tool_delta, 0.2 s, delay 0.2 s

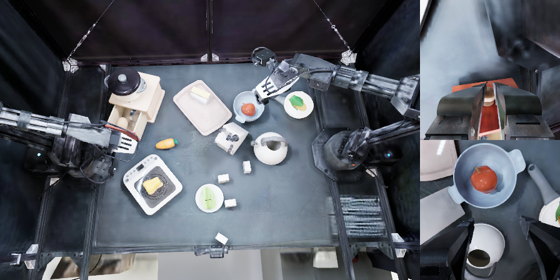R 189 822 451, -18 98 10, 84 10 53, 56. L -329 908 324, -16 95 26, -95 -22 24, 6. Camera 974, 0 94 34, 100 0 0

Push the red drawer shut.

R500500500500500500499 L443496508501499499499
